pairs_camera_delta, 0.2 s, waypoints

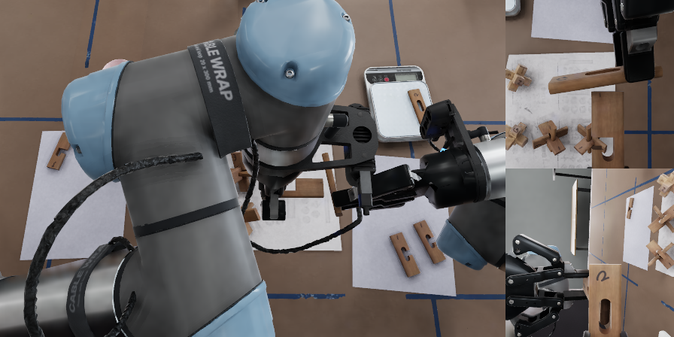R 126 45 529, -95 23 20, 27 30 92, 28. L 24 25 533, -1 35 94, -1 94 -35, 28. Camera 809, 1 -34 -94

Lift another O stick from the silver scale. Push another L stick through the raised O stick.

R: position x=-6 y=+2 z=+1 rotation rx=-0.8 ry=-0.8 rz=+0.3 grip=-28 | L: position x=+0 y=+0 z=+0 rotation rx=+0.0 ry=+0.0 rz=-0.1 grip=-28
